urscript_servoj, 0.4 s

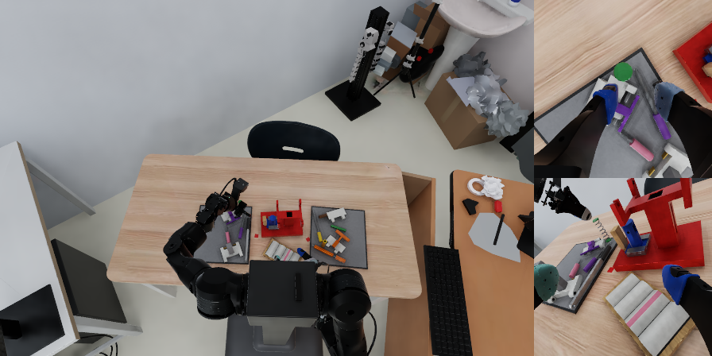R joints -27 10 -18 77 13 19 38, 184 -38 112, 88 45 -11, 37 -82 -44, 94. L joints -49 -40 64 66 -59 -10 42, 381 156 107, 36 -28 -89, -56 -83 3, 33. Camera -111 17 1246, 47 2 -88, 2 -100 -2
servoj([-0.4750, 0.1786, -0.3132, 1.3457, 0.2344, 0.3292, 0.6581]) # right
rq_move(3) # right
servoj([-0.8561, -0.6927, 1.1117, 1.1590, -1.0312, -0.1659, 0.7313]) # left
rq_move(165) # left

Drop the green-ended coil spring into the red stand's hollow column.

rq_move(0) # right
servoj([-0.8363, -0.6656, 1.1322, 1.0483, -0.9784, -0.2395, 0.6099]) # left
rq_move(163) # left
